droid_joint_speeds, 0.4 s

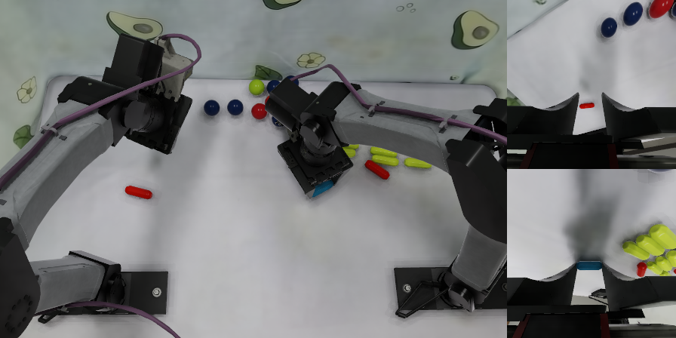R joints 48 110 71 -51 0 19, 196 -79 15, -1 0 -100, 47 -88 0, 51. L joints -19 80 54 -41 2 6, 268 216 90, 37 -16 -92, -42 -91 -1, 48. Camera -52 54 819, 33 -1 -94, -1 -100 0

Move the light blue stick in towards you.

[0.12, -0.24, 0.31, -0.45, -0.01, 0.10, 0.88, 0.03, 0.26, -0.26, 1.33, 0.48, 0.28, 0.45]
